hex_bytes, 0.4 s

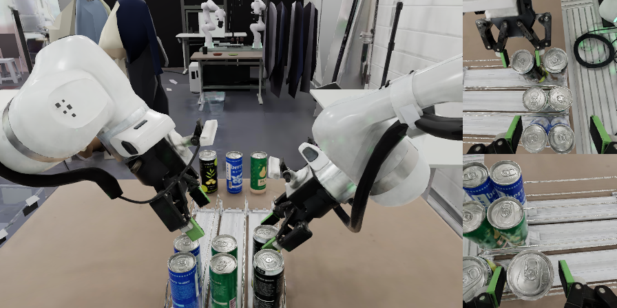R 65 433 519, -67 74 4, 6 -1 100, 66. L -53 341 453, 54 84 -3, -5 0 -100, 81. Camera 567, -1 43 90, 100 1 0

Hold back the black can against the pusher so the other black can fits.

83D7FE4538077E97F6000775808528800800800000
